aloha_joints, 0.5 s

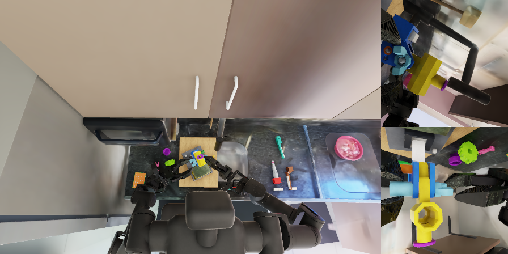R joints 0 -58 48 -120 53 2 -12, 373 -43 168, 63 76 -14, 14 7 99, 25. L joints 21 24 -9 -107 41 6 -52, 336 41 167, 44 -89 11, -80 -33 50, 60. Camera 77 58 1347, 39 -1 -92, 0 -100 1
[0.374, 0.419, -0.153, -1.863, 0.720, 0.102, -0.904, 0.63, 0.001, -1.007, 0.832, -2.086, 0.919, 0.037, -0.213, 0.27]

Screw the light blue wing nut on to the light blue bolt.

[0.379, 0.430, -0.070, -1.965, 0.671, 0.287, -0.901, 0.64, 0.001, -1.007, 0.832, -2.086, 0.919, 0.037, -0.213, 0.00]
